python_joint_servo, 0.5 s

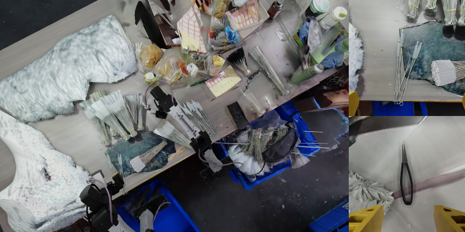R joints 10 137 131 -79 -12 -39, 472 -106 97, 6 24 -97, 77 -63 -11, 46. L joints 14 77 97 -84 6 12, 273 280 297, 45 1 -89, 1 -100 -1, 94. Camera 286 -95 1341, 10 -5 -99, -49 -87 0
right.servo_j([0.181, 2.389, 2.293, -1.374, -0.218, -0.674])
right.gripper.move(0.046)
left.servo_j([0.241, 1.352, 1.694, -1.463, 0.104, 0.212])
left.gripper.move(0.094)

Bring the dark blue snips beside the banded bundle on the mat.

right.servo_j([0.193, 2.451, 2.393, -1.408, -0.243, -0.716])
